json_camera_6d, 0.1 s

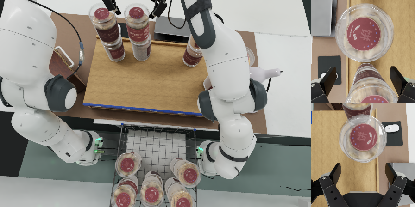R -17 -405 648, -52 19 83, 8 -96 27, 87. L -150 -419 646, 30 27 91, -7 96 -27, 87. Camera 970, 4 -27 -96
{"right": {"position": [-0.017, -0.405, 0.648], "rotation": [-0.850, -0.209, -0.484, 0.084, -0.960, 0.267], "gripper": 0.087}, "left": {"position": [-0.150, -0.419, 0.646], "rotation": [0.952, -0.019, -0.306, -0.067, 0.961, -0.267], "gripper": 0.087}}

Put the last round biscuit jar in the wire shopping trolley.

{"right": {"position": [-0.016, -0.406, 0.652], "rotation": [-0.851, -0.211, -0.481, 0.083, -0.958, 0.273], "gripper": 0.087}, "left": {"position": [-0.153, -0.418, 0.646], "rotation": [0.948, -0.015, -0.317, -0.077, 0.959, -0.274], "gripper": 0.088}}
